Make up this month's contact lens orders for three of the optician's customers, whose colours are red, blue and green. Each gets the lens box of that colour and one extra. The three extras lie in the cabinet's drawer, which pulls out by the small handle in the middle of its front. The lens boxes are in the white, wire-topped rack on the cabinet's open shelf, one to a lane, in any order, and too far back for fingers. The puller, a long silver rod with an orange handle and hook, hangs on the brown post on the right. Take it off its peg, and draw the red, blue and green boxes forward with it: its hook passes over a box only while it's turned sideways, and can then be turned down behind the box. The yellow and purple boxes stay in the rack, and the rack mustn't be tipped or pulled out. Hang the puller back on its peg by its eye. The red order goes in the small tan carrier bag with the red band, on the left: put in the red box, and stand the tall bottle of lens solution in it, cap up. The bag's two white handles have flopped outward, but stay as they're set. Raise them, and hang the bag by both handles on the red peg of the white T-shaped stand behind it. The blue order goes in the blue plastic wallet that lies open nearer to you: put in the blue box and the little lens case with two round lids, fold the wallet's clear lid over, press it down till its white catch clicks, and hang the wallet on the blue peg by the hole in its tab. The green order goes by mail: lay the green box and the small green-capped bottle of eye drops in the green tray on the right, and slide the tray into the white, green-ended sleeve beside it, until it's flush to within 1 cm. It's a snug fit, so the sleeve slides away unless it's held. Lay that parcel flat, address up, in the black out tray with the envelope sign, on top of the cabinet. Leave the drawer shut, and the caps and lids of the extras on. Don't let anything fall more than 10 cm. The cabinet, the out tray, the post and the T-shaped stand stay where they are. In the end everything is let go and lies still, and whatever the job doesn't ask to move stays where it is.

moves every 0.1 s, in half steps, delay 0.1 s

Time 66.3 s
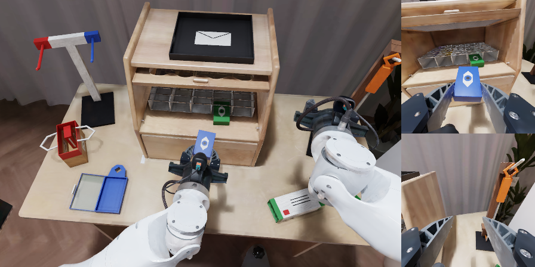C556 R578623355527534590596499472059e610604236 L501656340515536592598507481050e425657249

R433520493498494500500 L441524484492494499490e461498457
R431524493498494500500 L439524484494496498490
R431524493498492500500 L437524482494496498490
R431524493498494500500e472556528 L437524482494494498490
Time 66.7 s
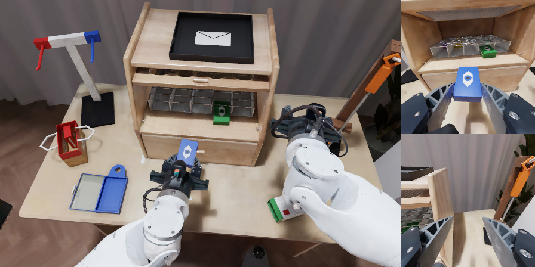C556 R565628354523535591597499476059e606613242 L489661336513541590599505484050e415656242

R433522495498494500500e466558530 L439522482494494498490
R431528495498492502500 L439524484492496501490
R435528494498494502500 L439524486492496501490
R436532496496494500500 L439524486494496498490e459476461
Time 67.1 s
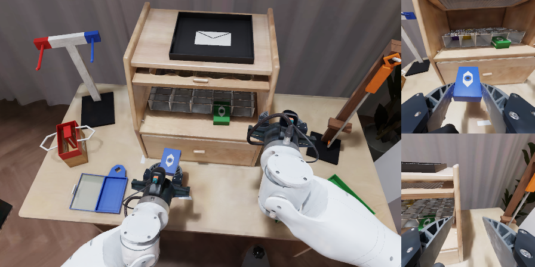C556 R551632353519535592598499480059e600623248 L477667332511546588599503486050e405651235

R436532502498494500500 L439526486494496498490e459474461
R440534506498494500500 L435526488494494500490
R442538508496492500500 L435524490494494500490
R447538512496492500500e461538513 L437526490494496500490
